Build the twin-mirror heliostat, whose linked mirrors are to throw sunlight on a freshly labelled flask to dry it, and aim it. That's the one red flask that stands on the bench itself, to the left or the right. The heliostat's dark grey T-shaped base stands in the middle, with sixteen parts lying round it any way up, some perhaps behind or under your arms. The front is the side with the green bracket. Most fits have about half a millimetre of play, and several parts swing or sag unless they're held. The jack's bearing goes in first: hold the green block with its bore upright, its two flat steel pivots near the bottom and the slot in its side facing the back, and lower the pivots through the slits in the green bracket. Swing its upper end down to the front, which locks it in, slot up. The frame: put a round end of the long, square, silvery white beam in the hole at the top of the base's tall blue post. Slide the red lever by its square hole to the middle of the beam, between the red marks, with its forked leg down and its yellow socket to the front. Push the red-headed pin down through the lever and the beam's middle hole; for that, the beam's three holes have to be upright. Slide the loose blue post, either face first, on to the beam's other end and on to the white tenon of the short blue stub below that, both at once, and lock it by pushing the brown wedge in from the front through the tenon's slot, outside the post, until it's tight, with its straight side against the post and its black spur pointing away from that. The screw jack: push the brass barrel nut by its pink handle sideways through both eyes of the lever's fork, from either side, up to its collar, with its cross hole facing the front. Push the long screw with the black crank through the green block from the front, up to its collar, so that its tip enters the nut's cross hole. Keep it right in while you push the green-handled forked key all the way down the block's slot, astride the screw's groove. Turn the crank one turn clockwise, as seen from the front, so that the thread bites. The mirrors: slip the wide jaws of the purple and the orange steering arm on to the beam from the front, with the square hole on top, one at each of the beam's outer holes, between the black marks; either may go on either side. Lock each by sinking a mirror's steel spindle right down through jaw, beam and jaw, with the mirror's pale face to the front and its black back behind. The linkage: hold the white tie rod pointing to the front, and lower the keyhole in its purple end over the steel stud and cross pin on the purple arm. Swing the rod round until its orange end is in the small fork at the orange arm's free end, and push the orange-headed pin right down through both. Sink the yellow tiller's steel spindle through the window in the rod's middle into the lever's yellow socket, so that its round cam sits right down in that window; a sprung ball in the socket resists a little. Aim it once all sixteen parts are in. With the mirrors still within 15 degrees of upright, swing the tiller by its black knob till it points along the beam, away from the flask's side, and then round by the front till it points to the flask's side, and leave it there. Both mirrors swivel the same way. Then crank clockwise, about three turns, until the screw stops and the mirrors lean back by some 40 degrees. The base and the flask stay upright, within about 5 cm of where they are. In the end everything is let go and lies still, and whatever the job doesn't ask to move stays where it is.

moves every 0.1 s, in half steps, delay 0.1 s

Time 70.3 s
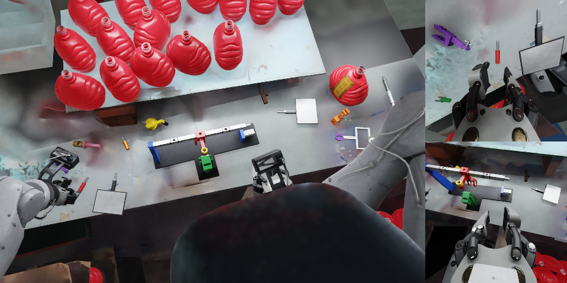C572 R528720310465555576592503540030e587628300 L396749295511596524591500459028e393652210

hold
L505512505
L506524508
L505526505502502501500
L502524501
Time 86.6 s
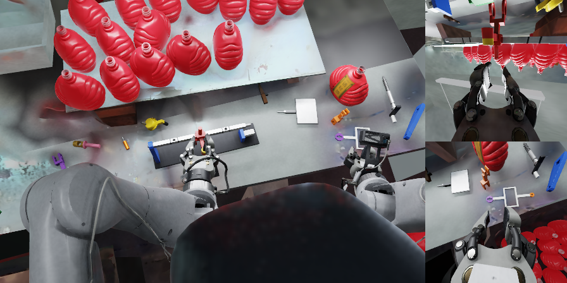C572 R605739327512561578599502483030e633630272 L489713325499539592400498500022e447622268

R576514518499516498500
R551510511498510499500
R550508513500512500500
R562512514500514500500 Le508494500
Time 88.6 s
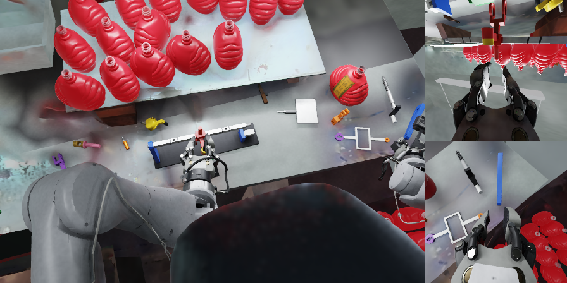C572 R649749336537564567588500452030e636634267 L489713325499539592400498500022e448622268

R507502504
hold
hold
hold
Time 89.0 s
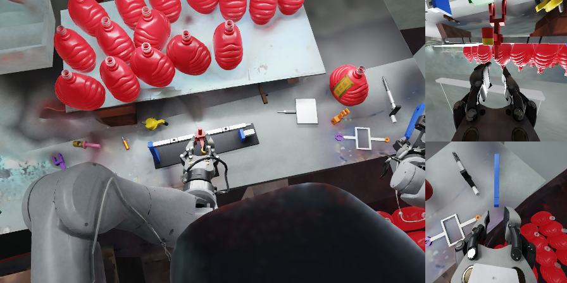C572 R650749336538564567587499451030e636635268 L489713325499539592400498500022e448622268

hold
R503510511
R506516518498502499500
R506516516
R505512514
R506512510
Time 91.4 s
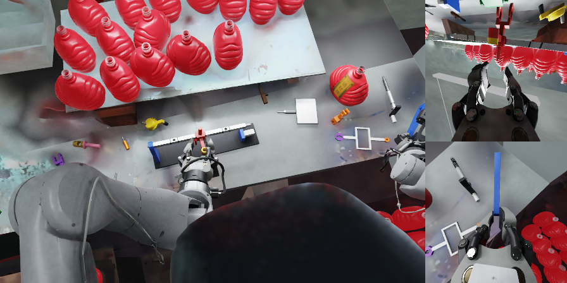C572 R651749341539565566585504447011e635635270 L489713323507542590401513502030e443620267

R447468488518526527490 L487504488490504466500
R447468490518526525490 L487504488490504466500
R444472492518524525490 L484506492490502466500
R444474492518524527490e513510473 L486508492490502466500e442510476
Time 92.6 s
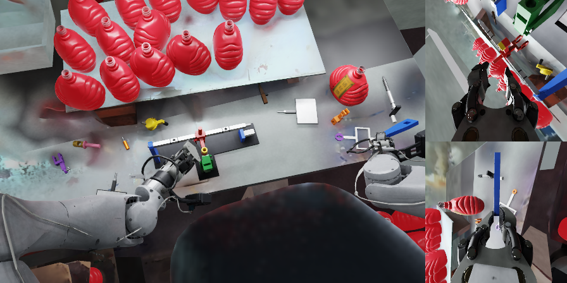C572 R622734334539562568529561427011e640636261 L484717320549537579439579501031e416625254

R442484499515520529490 L482520506490504466500
R442486499513518528490e493508513 L480520511490504466500e476548475
R444484500513518528490 L479524511490502466500e476554473
R443486497511520528490 L478522513492500467500
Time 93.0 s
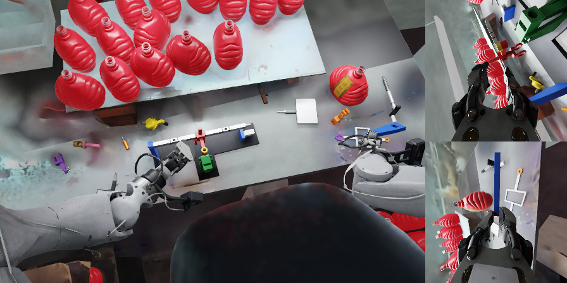C572 R612731334537563569504573432011e638636264 L482720320561529574461592497031e411633250

R442488499511520528490 L478524513492502467500
R437486502513518530490 L479524515490504466500
R439488503511518530490 L477528517490502466500e492580461
R439488503511518530490 L481528516492502467500e498590454
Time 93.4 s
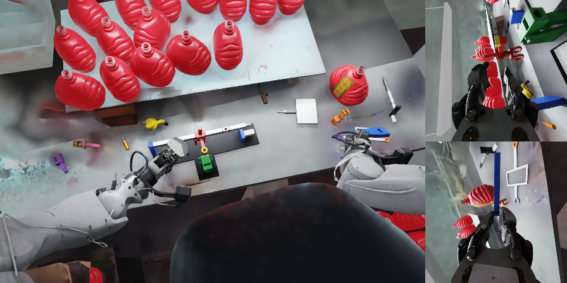C572 R601728334534564569478577440011e636637268 L479724323569517570485599491031e410644247

R439488505510516532490 L480520511495498480500
R437490502508516531490 L488508505499498496500
R437488504508516531490
R433488505508516533490e489524510 Le491516479
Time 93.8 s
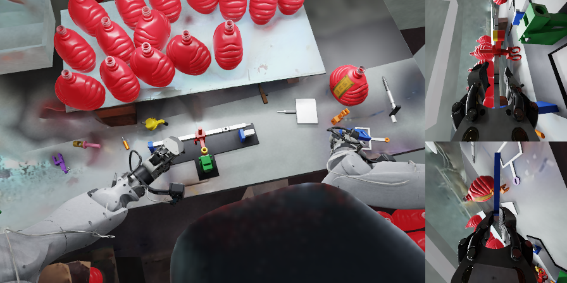C572 R590726335529566569453573451011e633638272 L477727325571511569497599488031e410654242

R434490507507514535490e493528504 Le490520475
R435494504505514535490 L496500501
R435494504505514535490
R430492508505514535490
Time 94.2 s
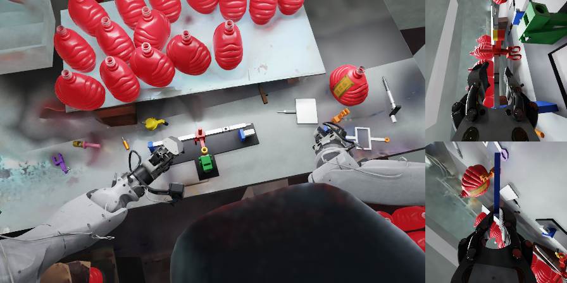C572 R578724336521568570431561461011e631643273 L476727325571511570497599488031e409656239

R430496508503512536490 Le493516480
R430502506500512537490 Le492520475
R430504506498512539490 L496500501
R427504510498510539490
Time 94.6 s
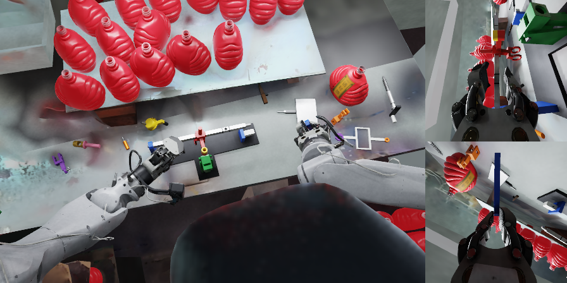C572 R564722339509570571415543470011e629654271 L476727325571511569497599488031e408658237

R455504507498506522490
R454506509498504522490
R438502515496504530490e477552486 Le496514482
R449500513498502524490e478550482 Le496516482
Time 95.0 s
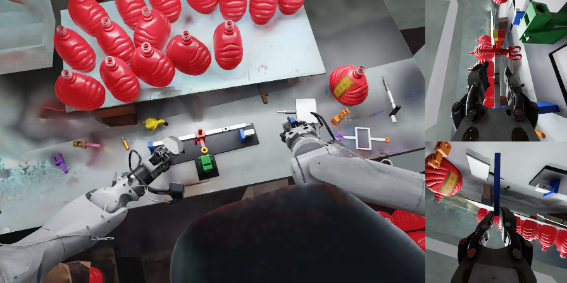C572 R553723342498571570407524473011e626663268 L477727325571511569496599488031e408658236

R456504509496502522490
R457506507497502520490
R456500509499502518490
R463500507498502516490e476542481
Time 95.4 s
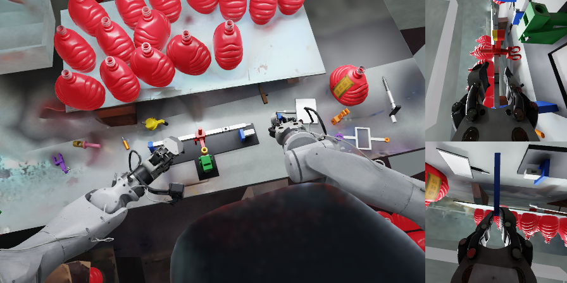C572 R544723344489571570404510475011e622671266 L476727325571511570497599488031e408660235

R476500506499502510490e479538478
R480504499498502508490 Le498512485
R481506495 Le498514485
R480502497
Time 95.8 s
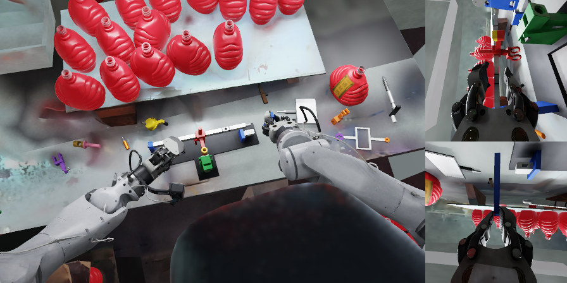C572 R540724345485571569403504476011e619677264 L476727325571511569496599488031e407661234

R482502499499500504490e481528485
R482500499e478532480
R483504495
R485504496499500504490
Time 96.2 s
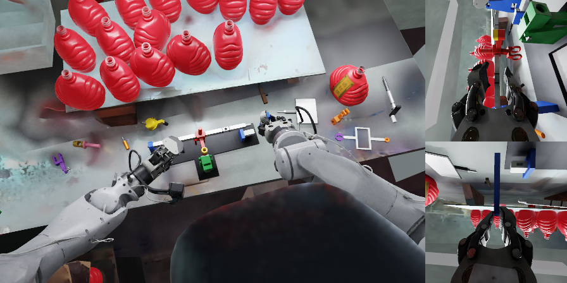C572 R537724345484570569403503476011e615681262 L476727325571511570497599488031e407661233

R490500499
R496500499e492512490 Le500508492
Re494510490 Le500508492
hold
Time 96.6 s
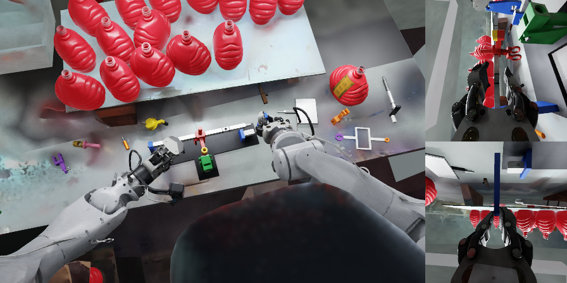C572 R536724345484570569403502476011e614682261 L476727325571511569496599488031e407662232

hold
hold
hold
L510500511
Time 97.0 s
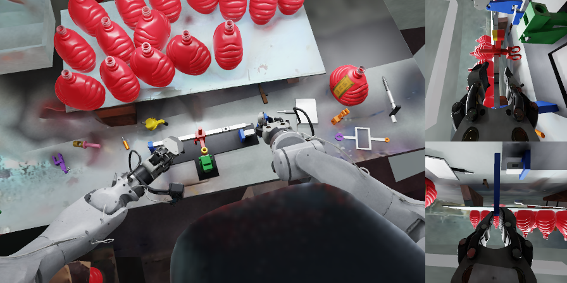C572 R535724344484570569403501476011e614683261 L476727325571511570497599488031e407662232

L518502517
L520500518
L515500514
L511500513
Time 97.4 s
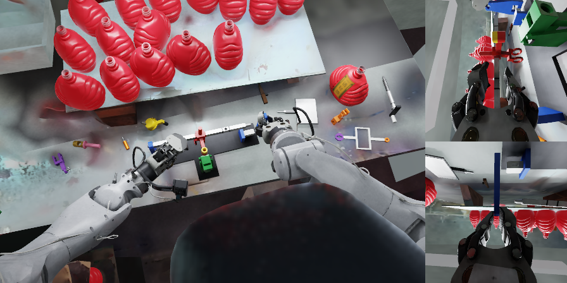C572 R535724345484570569403501476011e614683261 L479728327571511569496599488031e409663234

L513500514
L513500514e513516499
L513498512e511516499
L512500509502500499500
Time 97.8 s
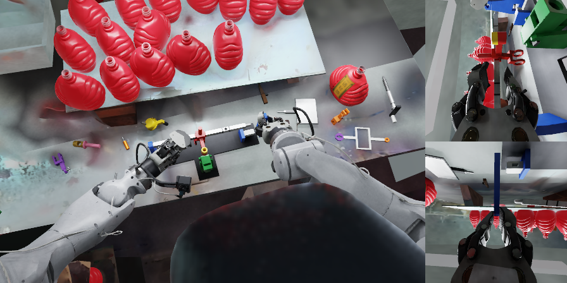C572 R535724345483570569403501476011e614683261 L481728330571511569496599488031e411665235

L509500506
L505500503501500498469
L502498501501500498469
L502498501500500500481
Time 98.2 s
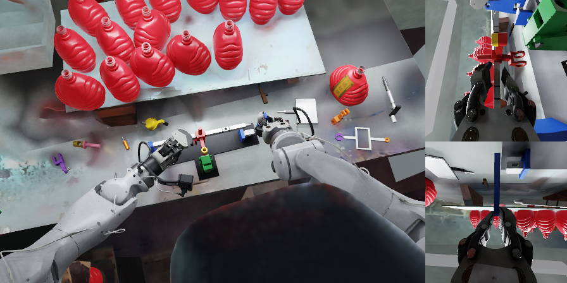C572 R535724344483570569403501476011e614683261 L482728331571510569497599489016e413666235

L502498501500500500488
L502498501500500500488
L502498501500500500488
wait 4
L502492501502500492490
L502484501504500486490
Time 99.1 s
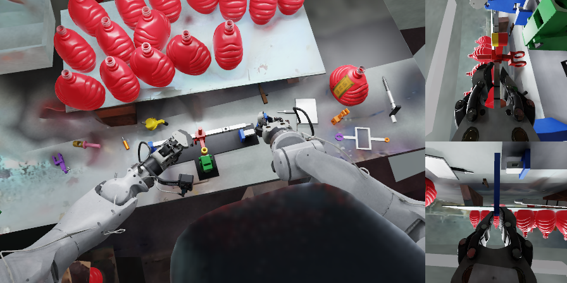C572 R535724344483570569403501476011e614683261 L482728331571510570497599489013e413666235

L502488501503498490490
L499496502
L500498500
hold
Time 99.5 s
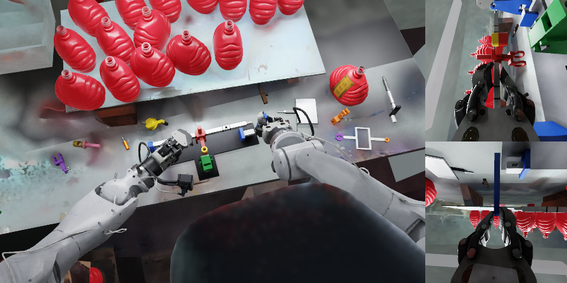C572 R535724344483570569403501476011e614683261 L482726331571506570502599490013e413667234

hold
R494502498500496500490
R489504495
R491506496499496502490
R489508495e484520481
R491508496e478526480
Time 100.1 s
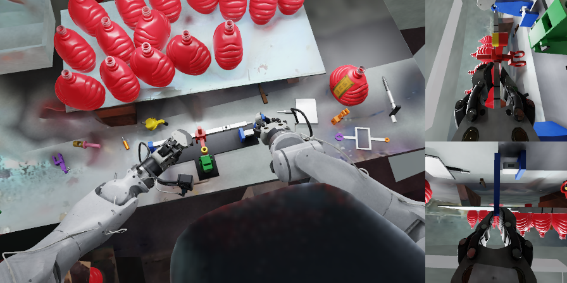C572 R533724344481570569404501473011e613684260 L482726331571505570502599490013e413667234

R489508493
R489506495
R488502497
R489502495e481518487
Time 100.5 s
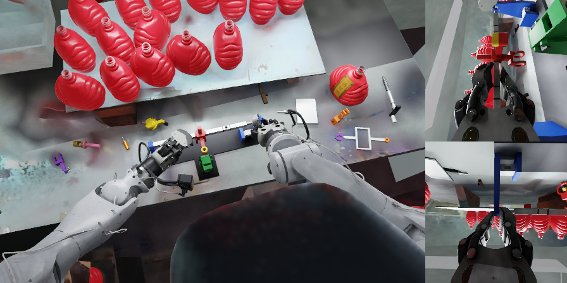C572 R531725343481570569404500473011e610687257 L482726331571505570502599490013e413667234

R488500497e478522482
R485500496
R485500496
R492500498
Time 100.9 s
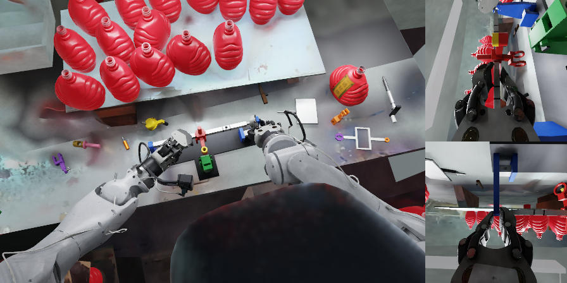C572 R529726342481570569404501473012e607690256 L482726331571505570502599490013e413667234

Re494506492
Re494506492
hold
hold
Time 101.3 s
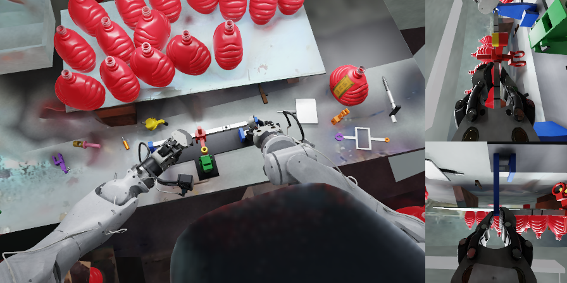C572 R529726342481570568404501473012e606691255 L482726331571505570502599490013e413668234

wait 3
L499500502
L499502504
L499502502
hold
hold
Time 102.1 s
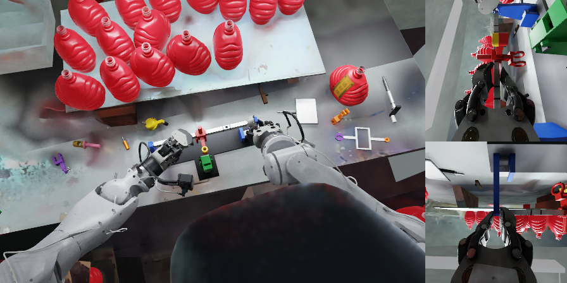C572 R529726342481570568404500473012e606691255 L483726331571505570503599490013e413668235

hold
L498502501499498502490
L498502501
L500502500
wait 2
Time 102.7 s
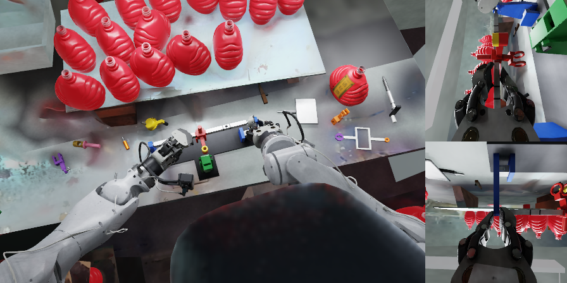C572 R529726342481570568404500473012e606691255 L482726331571506571502599490013e413668234

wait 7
R494500498498500501490
R490500497497502503490
R485500496
R483500495e474516487
R486498496e475518483
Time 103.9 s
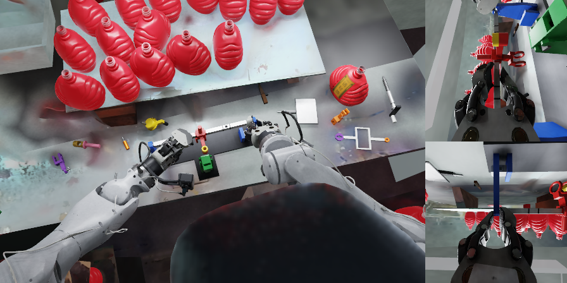C572 R527726342481571568404499474012e604692255 L482726331571506571502599490013e413668235

R483500493
R479500492
R479500492
R500500500500500500490
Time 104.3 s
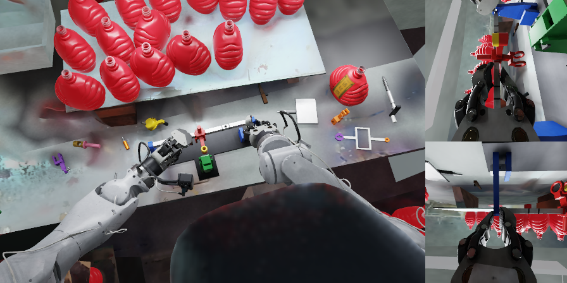C572 R527726342482571568403500475012e601694253 L482726331570506571502599490013e413667234

R500500500
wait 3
L503500497
L503498495500504500490
L503498495
L503498497
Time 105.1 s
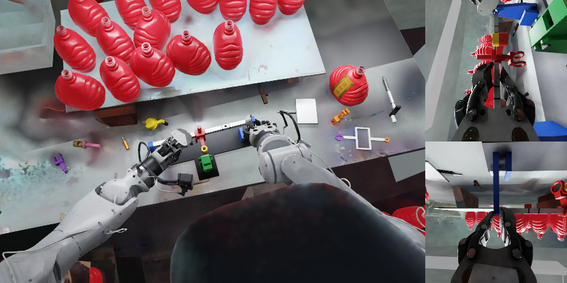C572 R527726342482571568403500475012e601694253 L482726331571506570502599490013e413667234

L503498497
L503498497
L503498497
L503498497
L503498497
L503498497
L503498495
L504498493501504498490
L504498493
L503498495
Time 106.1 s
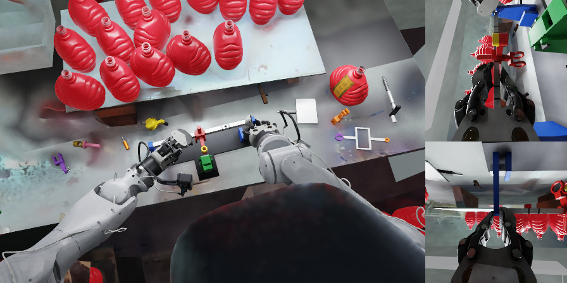C572 R527726342482571568403500475012e601694253 L482726331571506570502599489013e413667235

L503498495
L503498495
L503498495
L503498495
L503498495
L503498495
L504496493502504499490
L504496491
L504496493
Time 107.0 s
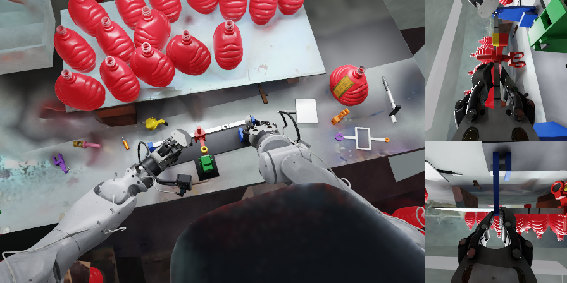C572 R527726342482571568403500475012e601694253 L482726331572506569502599490013e413667235

L505496495
L505496495
L505496495
L505496495
L505496495
L505496495
L505496495
R502500499501498502490 L505496495
R507502496503496503490 L505496495
R507502496 L505496495
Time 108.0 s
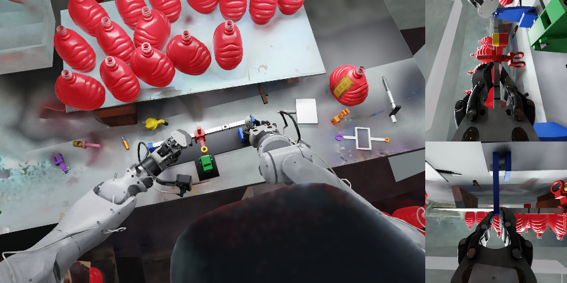C572 R527726342481570569403499474012e601694253 L482726331572506569502599490013e413667235

R505502497e501504488 L503496495
R504502499e498504491 L503496495
R504502499 L503496497
R504502499 L503496497
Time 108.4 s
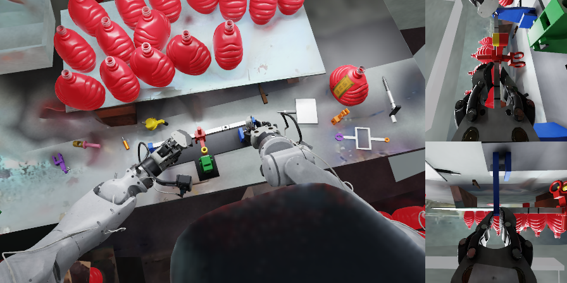C572 R527726342479569569404499473012e602694251 L482726330572506569502599490013e413667234

R504502499 L503496497
R504502501 L503496497
L502496499
L502496499
R496502499 L502496499
R491502496500498500490 L502496499
R489502495
R485500494
